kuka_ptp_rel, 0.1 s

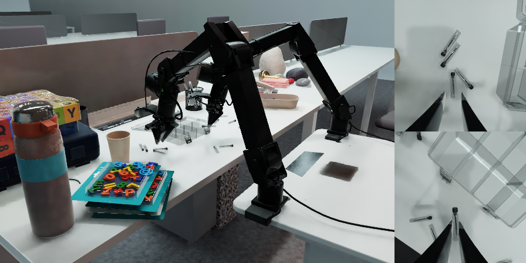R joints 44 127 106 -54 1 5, 358 39 67, 19 20 -96, 63 -78 -3, 8. L joints -12 113 85 -45 -4 -13, 428 222 47, 27 1 -96, 5 -100 0, 23. Camera -282 964 465, 56 -75 -36, -80 -60 0

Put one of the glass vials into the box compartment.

R: PTP_REL {A1 -1.10, A2 2.10, A3 3.96, A4 -1.99, A5 -0.55, A6 2.64}
R: GRIP(2.9)
L: GRIP(22.4)
